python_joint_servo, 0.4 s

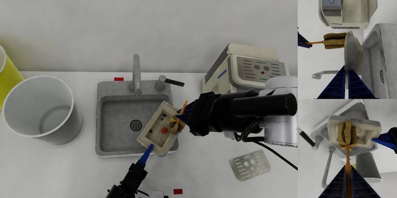R joints -67 -40 43 -124 -61 86 113, 355 45 281, 27 40 -87, -88 47 -6, 13. L joints 32 16 -12 -105 -38 -40 138, 286 118 149, 81 -59 -1, -1 0 -100, 8. Camera 158 192 827, 41 -10 -91, -4 -100 9
right.servo_j([-1.168, -0.698, 0.751, -2.164, -1.070, 1.492, 1.979])
right.gripper.move(0.013)
left.servo_j([0.554, 0.279, -0.201, -1.829, -0.669, -0.691, 2.417])
left.gripper.move(0.008)

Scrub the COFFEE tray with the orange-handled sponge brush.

right.servo_j([-1.018, -0.810, 0.700, -2.202, -0.977, 1.310, 1.847])
right.gripper.move(0.000)
left.servo_j([0.554, 0.279, -0.200, -1.829, -0.669, -0.692, 2.417])
left.gripper.move(0.000)
